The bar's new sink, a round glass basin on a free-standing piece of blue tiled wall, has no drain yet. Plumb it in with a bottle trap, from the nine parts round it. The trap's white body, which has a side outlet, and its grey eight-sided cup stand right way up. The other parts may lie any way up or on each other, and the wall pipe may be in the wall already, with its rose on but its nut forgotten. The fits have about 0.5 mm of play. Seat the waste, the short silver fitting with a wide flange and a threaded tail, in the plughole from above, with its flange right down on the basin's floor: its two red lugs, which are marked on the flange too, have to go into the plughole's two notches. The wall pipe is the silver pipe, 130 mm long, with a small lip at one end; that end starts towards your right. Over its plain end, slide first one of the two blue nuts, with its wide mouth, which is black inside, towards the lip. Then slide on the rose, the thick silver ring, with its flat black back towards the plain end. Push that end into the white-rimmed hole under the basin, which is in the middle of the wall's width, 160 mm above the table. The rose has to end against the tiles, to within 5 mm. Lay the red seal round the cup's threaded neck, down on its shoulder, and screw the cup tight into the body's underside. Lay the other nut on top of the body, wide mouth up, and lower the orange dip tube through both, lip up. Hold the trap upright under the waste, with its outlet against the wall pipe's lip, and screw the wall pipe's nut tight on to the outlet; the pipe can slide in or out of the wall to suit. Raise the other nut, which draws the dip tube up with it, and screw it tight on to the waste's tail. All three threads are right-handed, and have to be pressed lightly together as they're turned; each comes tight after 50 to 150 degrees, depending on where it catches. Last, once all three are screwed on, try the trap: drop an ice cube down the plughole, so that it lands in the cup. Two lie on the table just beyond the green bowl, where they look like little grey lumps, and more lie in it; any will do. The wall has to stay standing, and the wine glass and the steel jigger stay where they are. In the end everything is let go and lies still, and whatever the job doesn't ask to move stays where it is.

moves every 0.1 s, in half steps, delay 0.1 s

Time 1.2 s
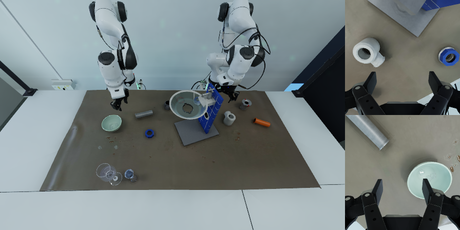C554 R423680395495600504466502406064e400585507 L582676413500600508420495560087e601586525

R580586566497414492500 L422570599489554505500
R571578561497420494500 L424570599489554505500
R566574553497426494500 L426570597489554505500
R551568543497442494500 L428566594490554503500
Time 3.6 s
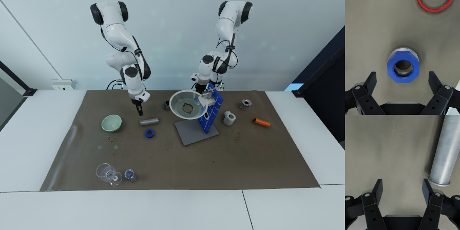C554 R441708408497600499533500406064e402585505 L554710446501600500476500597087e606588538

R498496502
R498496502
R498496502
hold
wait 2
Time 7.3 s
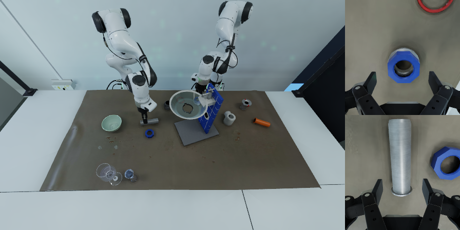C554 R453708391497600499520500402064e408589488 L554710446500600500476500597087e606588538

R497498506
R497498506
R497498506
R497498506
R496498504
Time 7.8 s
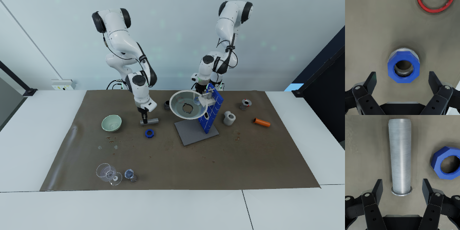C554 R453708391496600499520500402064e408589488 L554710446500600500476500597087e606588538

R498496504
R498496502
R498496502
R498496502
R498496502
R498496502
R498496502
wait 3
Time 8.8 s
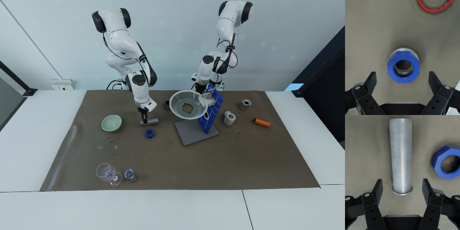C554 R453708391496600500520500402064e408589488 L554710446500600500476500597087e606588538

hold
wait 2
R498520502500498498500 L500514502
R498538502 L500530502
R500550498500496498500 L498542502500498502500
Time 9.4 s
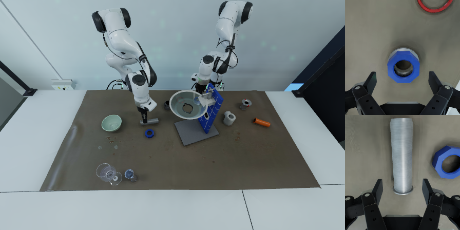C554 R453708392496600500520501402064e408589489 L554710446500600500476500597087e606588538

R501556494 L498550502
R503554488 L496552500
R504544483 L494542501
R504540481 L492532499
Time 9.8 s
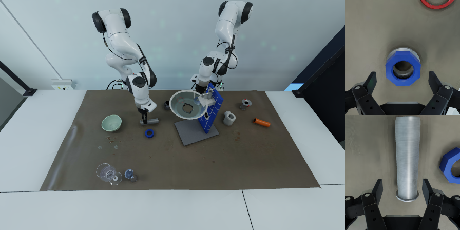C554 R452713394496600500521501402064e409589488 L555714447500600500475500597087e605588536

R504536481500496498500 L490524499
R504536481 L490518499
R504538481 L490516499
R504540481 L490516499
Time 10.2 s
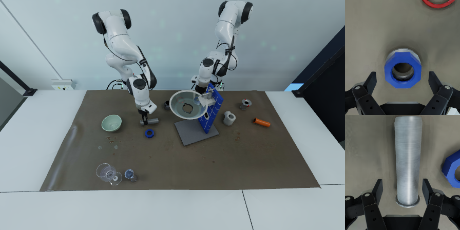C554 R452716394496600500521501402064e409590486 L555716447500600500475500597087e605587535

R502538482 L492516501
R502532482 L494514503
R502526482 L496508502
R502522482
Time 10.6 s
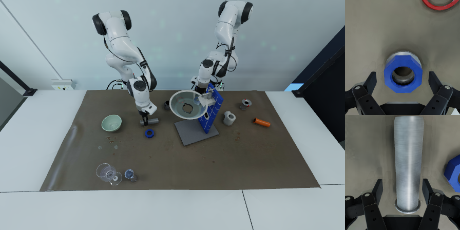C554 R452719394496600501521501402064e410590484 L554718446499600500475500597087e604587533

R502518482
R500518484 L500496498
R498512486 L500496498
R499506488 L500496498
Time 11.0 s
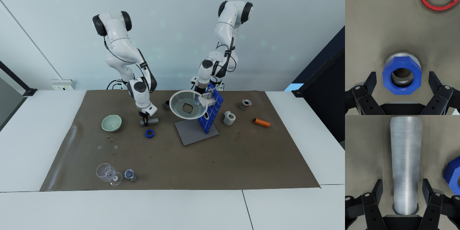C554 R452721393497600500522501402064e410591483 L554718447499600500475500597087e604587532

R501500490 L500496498
R503496494 L500496498
R502494498 L500496498
L500496500
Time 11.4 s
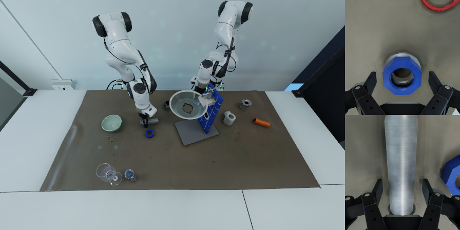C554 R452722391497600500522500403064e410592482 L554718447499600500475500597087e604587532

R500498504 L500496498
R498500504 L500496500
R498500504
R498500504
R500498504
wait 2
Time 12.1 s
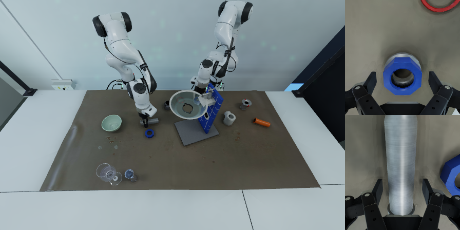C554 R452722391497600500523500403064e410592482 L553718446499600500475500597087e604587533

hold
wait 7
R500500502500498500460 L504500502502500500460
R500500502500498500460 L504500502502500500460
R500500502500498500460 L502500500502500500460
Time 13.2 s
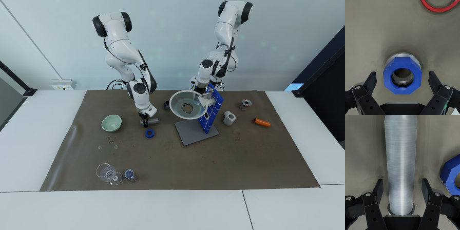C554 R452721391497600500523501403054e410592482 L553718447499600500475500597080e604587533

R500500502500500500460 L502500500500500500460
R500500502500500500463 L502500498500500500460
R500500502500500500463 L502500498500500500460
R500500502500500500463 L502500498500500500460
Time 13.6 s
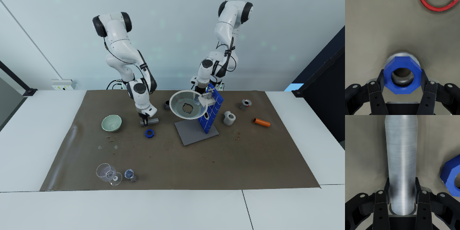C554 R452721391497600500523501403037e410592482 L554718447500600500475500597060e604587533

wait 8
R502470502 L500472498
R502442504 L500444498
R513424513505498489490 L495412489502490500490
R525414521510498479490 L490392481502480498490
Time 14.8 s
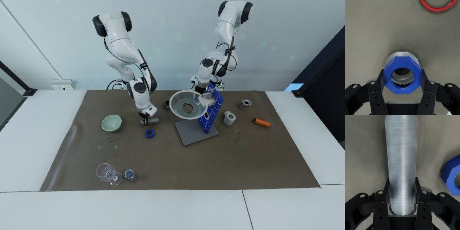C554 R453719392496600501524502403037e410591483 L554714447500600501474499597060e605588535

R540422538516496466490 L480378468504460498490
R547432547519494458490 L473374457506446495490
R552444551523494453490 L468374449507438493490
R552450551525494451490 L464378444507436493490
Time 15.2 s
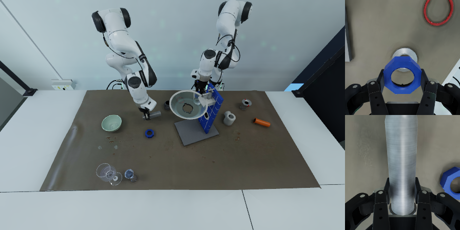C554 R459709398512599510527506404037e408589489 L551696443499600504455497589060e606589540

R552452553525494449490 L459382442509434491490
R554452550523496449490 L455388439511434491490
R556450548523496449490 L440398446513434489490
R556448548521498449490 L426408452515434488490
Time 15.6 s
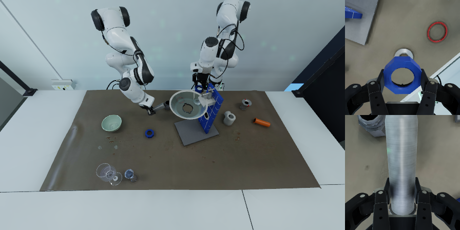C554 R468703408534591525534512407037e406588491 L548675437500600506427496569060e602589539

R556446548520498447490 L404420466515434486490
R554446548520498447490 L387428480515434486490
R550448549520500447490 L376434490515434486490
R548450549520502447490 L371434496513436487490
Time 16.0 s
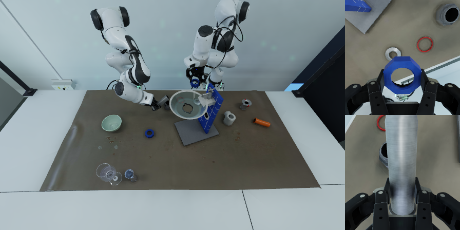C554 R478696417554575537542514410037e406588492 L536660436502599511408498539060e598587531

R547452547520502447490 L371434498513436487490
R547452547520504447490 L371432498513436487490
R547452545520504447490 L375434496513436487490
R549454543522504447490 L378436491513438487490
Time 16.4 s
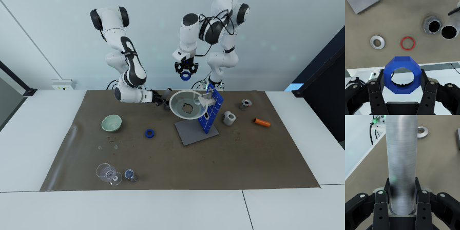C554 R487688427570554547548513413037e405588491 L519648440504599515400503505060e593586520

R546458537522504447490 L396456485511450489490
R546464533521506449490 L412476484511458489490
R545470525521508451490 L432504483509472493490
R545472523519508454490 L446524486507480493490
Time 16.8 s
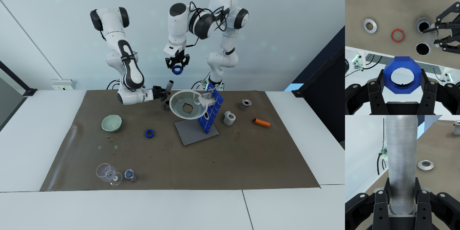C554 R495680436580529553552509415037e406588490 L507639441504598519403508479060e589587508

R543476521519508458490 L462538488506490495490
R542478519518508462490 L473544491504494496490
R538482514516508466490 L477542490
R535484510515508470490 L479540490
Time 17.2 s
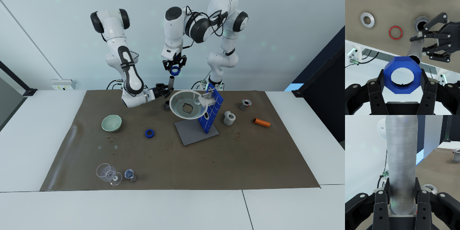C554 R501675442584507554554505416037e407589487 L504641441505597523404511473060e588588503

R528490503511506477490 L479536490
R522494498510506483490 L479532490
R517500488507508489490 L479528490
R512502485505508493490 L479526490
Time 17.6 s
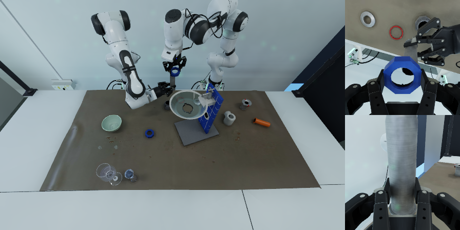C554 R504673446584496555555503417037e408590484 L504643441505597523405512473060e588588503

R510504481504508496490 L477526490
R508504481504508498490 L477526490
R508504481504508498490 L481524492
R508504481504508498490 L485516494
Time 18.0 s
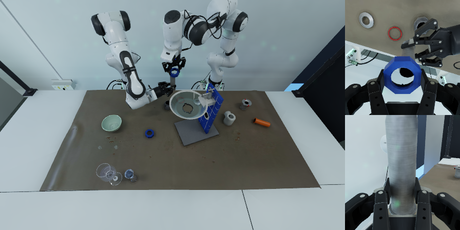C554 R504672446584494554555503416037e408591483 L502644441505597522405511472060e588588503

R506506485504506498490 L493508493
R505508489 L497500494
R501508492 L500494496
R501504494 L500490498
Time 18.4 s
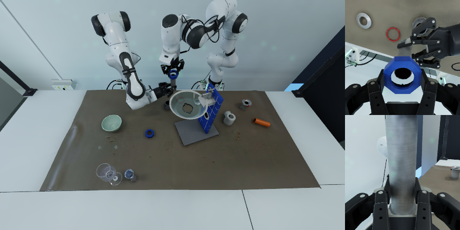C554 R505673444585492552553504415037e408591482 L501647440506597523405512472060e587589501

R500502496 L500490500
R500498496 L502494500
R500498496 L502496502
R500498496 L504498502
